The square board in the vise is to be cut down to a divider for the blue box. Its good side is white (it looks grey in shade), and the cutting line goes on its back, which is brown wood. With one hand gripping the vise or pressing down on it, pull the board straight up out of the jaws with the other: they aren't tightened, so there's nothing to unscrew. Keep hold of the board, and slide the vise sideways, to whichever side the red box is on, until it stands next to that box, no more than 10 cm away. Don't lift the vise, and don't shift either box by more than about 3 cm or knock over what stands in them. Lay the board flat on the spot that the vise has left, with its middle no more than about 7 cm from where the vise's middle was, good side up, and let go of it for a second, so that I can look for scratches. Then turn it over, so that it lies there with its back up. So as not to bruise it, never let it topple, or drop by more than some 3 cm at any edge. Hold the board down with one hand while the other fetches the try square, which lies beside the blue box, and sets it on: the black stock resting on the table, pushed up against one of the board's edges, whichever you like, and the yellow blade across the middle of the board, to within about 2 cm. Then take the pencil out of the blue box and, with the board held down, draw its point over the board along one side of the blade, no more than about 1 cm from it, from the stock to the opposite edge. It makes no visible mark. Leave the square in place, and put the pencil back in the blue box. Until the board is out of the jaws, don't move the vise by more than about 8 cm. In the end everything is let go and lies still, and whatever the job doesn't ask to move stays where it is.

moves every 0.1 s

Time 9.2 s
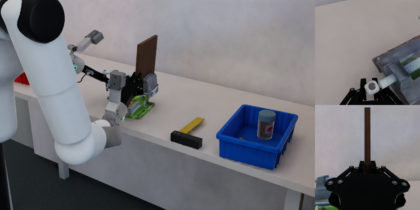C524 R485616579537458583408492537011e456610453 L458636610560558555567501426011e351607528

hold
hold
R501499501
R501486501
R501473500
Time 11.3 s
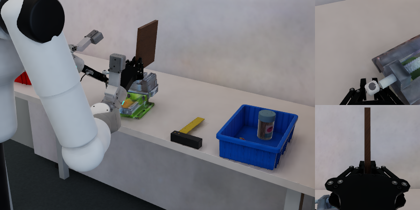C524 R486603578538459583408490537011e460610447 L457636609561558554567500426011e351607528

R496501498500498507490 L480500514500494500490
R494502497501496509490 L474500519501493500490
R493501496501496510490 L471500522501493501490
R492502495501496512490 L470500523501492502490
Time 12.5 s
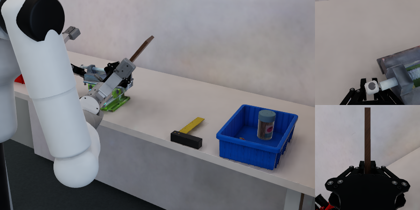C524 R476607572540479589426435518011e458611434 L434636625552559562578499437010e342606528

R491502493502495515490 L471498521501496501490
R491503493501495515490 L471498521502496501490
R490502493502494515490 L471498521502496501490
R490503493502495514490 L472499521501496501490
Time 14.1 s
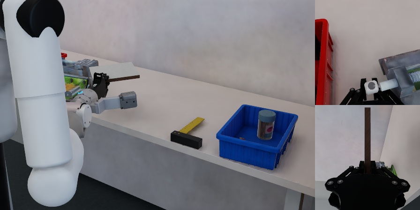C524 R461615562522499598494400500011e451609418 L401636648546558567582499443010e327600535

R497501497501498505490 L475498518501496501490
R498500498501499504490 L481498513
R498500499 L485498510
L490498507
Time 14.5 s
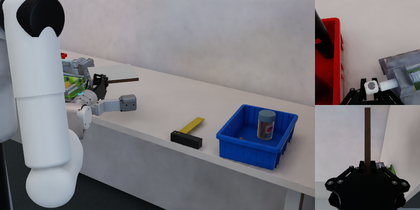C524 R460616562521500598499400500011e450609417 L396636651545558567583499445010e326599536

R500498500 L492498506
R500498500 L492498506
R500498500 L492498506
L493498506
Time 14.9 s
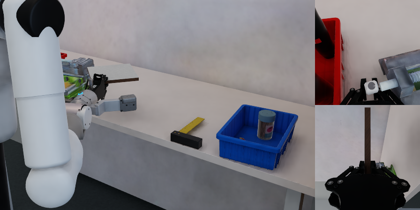C524 R460616562521499598499400500011e450609417 L396636651545558567583499445010e326599537

L493498506
L493498506
L493498505
L493498505
L493498505
L493498505
L493498505
L493498505
L493498505
L495498504
L497498502
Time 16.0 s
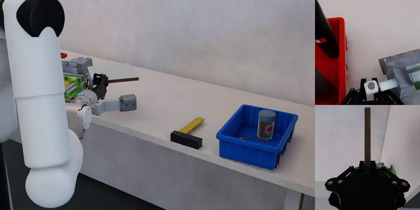C524 R460616562521499598499400500011e450609417 L394636652544559568584500446010e326599537

hold
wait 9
R500508500 L501499501500500500514
R500515500 L501499501500500500509
R500536500 L497493493500500500506
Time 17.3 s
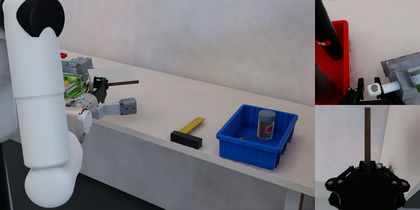C524 R460618562521499598499400499011e450609417 L393635654543558569585501447019e326598537

R500549500 L494492482
R501558500 L488489471
R500557501 L484488463
R500548501 L482495450
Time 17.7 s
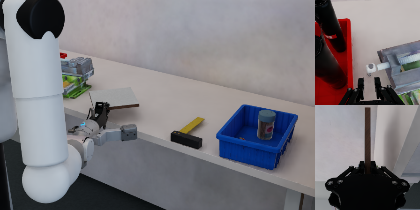C524 R460641561521498598499400499011e448611422 L387627642543557570585501447019e318599527

R500539501 L480503440
R500525501 L483511433498502500500
R500517501 L486511433498503500500
R500509501 L502514437499505499500
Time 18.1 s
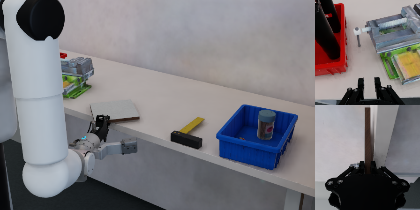C524 R460650562521499598499400499011e447612426 L381627619545556570583502445019e307597506

R500506501 L517515441500506498500
R500503501 L536519444500509496500
L547520447501511496500
L553522448501512496500
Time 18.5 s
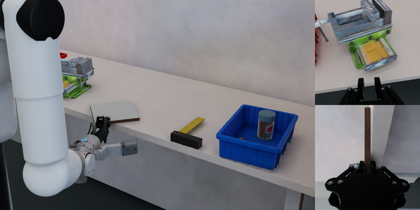C524 R460651562521499598499400499011e447612427 L395631599556549567576502435019e305594494

L554521449502512495500
L548520454501511496500
L541519459500509497500
L529513472500506498500
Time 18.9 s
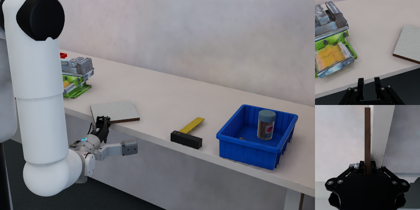C524 R460651562521499598499400499011e447612427 L412635584567543561566502425019e307595492

L519511480498504498500
Re506500500 L509508489498502499500
Re506500500 L504507493
L503506494
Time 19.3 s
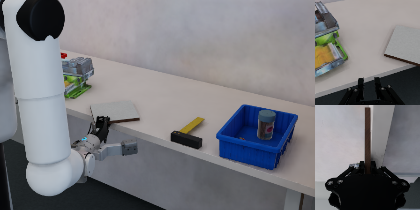C524 R460651562521499598499400499011e448612428 L415636582569542559565501424019e307596492

L502506494
L502506495
L501504496
L501503497
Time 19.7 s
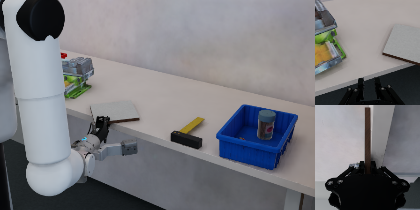C524 R460651562521499598499400499011e448612428 L415637581569543559565501424019e308596492

L501502498
hold
hold
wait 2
R500500499500500500526
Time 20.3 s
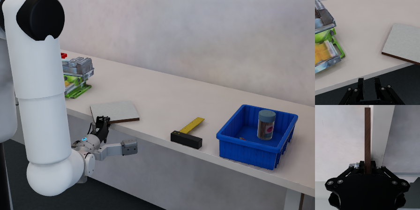C524 R460651562521499598499400499013e448612427 L416638580569543558564500424019e308596492

R500500499500500500526
R500500500500500500521
R500499501500500500505
R500498501
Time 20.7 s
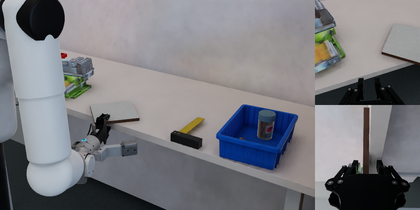C524 R460652561520500598499400500036e448611427 L416638580569543558564500424019e308596492

R500498501
R500498501
R499498495
R498498490
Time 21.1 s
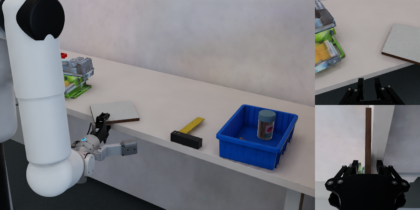C524 R460651561521499598499400499036e448611426 L416638580569543558564500424019e308596492

R497501483
R496503479
R497503486
R498502495
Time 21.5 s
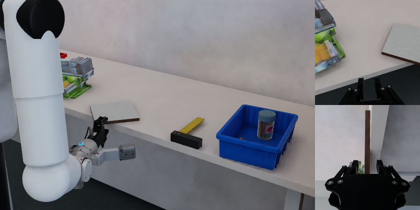C524 R459651555521499598499400499036e448610421 L416638580569543558564500424019e308596492

hold
R499501499
R499502498
R499502498
R500502502
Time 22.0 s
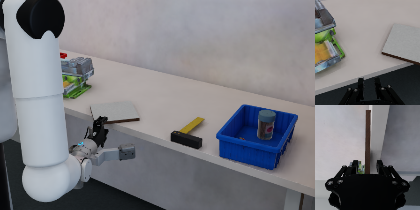C524 R459651555521499598499400500036e448610421 L416638580569543558564500424019e308596492

R501501507
R502500514
R503499518
R502499514
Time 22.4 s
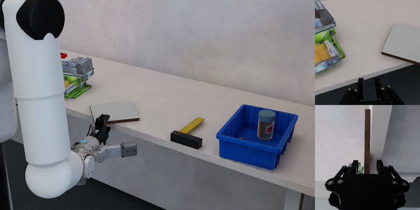C524 R460651559521500598499400500036e448611425 L416638580569543558564500424019e308596492

R501500509
R499501504
R499500502
R500499502
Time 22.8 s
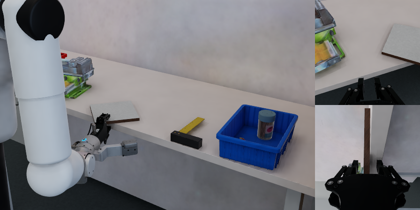C524 R460652561520500598499400500036e448611427 L416638580569543558564500424019e308596492

R500499502
R500499502
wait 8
R500499502500500500465 L500500500500500500540
R500499502500500500465 L500500500500500500540
R500499501501500500478 L500500500500500500540
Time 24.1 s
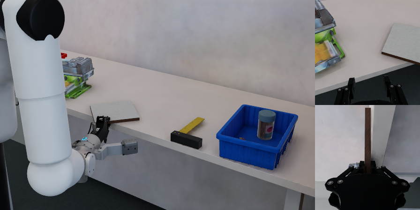C524 R460651562520499598499400500011e448612427 L416638580569543558564500424056e308596492

R500501499500500501490 L500500500500500500522
R500501499500500501490 L500500500500500500510
R500501499500500500490
hold
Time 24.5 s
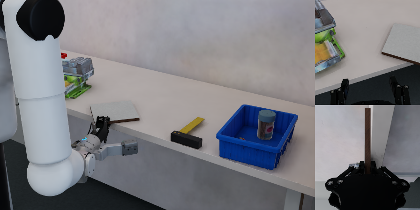C524 R460651562520499598499400499011e448612427 L416638580569543558564500424071e308596492

hold
hold
R500497500
R500493500
R500481500498500492490
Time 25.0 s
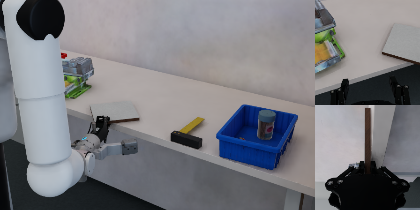C524 R460650562521501598497400501011e449611426 L416638580569543558564500424071e308596492

R500470500497500483490
R499463501496500473490
R498462501494500464490
R498462502494499460490
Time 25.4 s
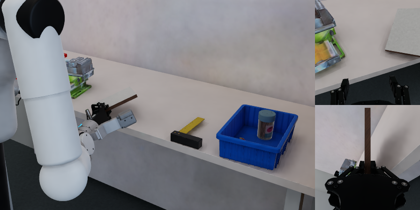C524 R461638561521501598453412511011e456609422 L416638580569543558564500424071e308596492

R498464502494499459490
R498469502494499461490
R498472502494499462490
R499479501493500461490
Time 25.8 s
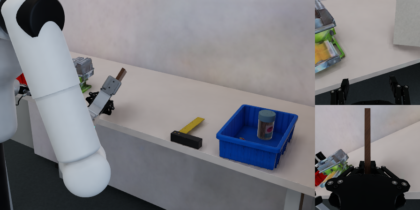C524 R460628561521500598412457519011e465607422 L416638580569543558564500424071e308596492

R499483501493500459490e512496502
R499489502493499459490
R500494501493500461490
R500500501493500460490
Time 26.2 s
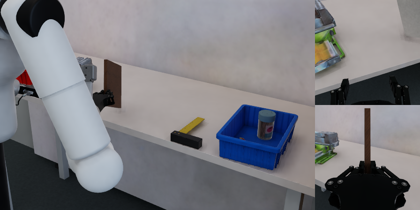C524 R460626561521500598404518520011e471605423 L416638580569543558564500424071e308596492

R499503502492500459490
R501510502492500460490
R500513501493500461490
R500521501492500460490
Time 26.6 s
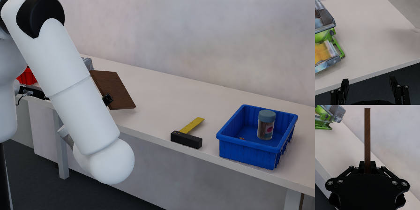C524 R461631561521500598432572514011e475604427 L416638580569543558564500424071e308596492

R499525501492500459490
R500527502493500460490
R499529502493499461490
R499527502494499469490
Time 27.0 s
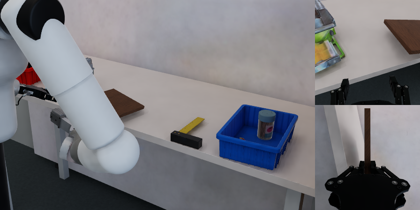C524 R461644561520500598484599504011e476604434 L416638580569543558564500424071e308596492

R499524503495500476490e493504513
R498516503498500487490e491505508
R499512502500500497490
R500506501
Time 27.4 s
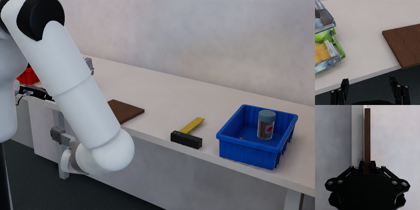C524 R461651561520500598500600500011e474605437 L416638580569543558564500424071e308596492

R500502501
hold
hold
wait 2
R499500501500500500538
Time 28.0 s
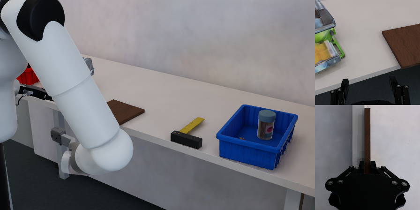C524 R461651561520499598500600501014e473606437 L416638580569543558564500424071e308596492

R499500501500500500538
R500499500500500500530
R501499500500500500511
hold
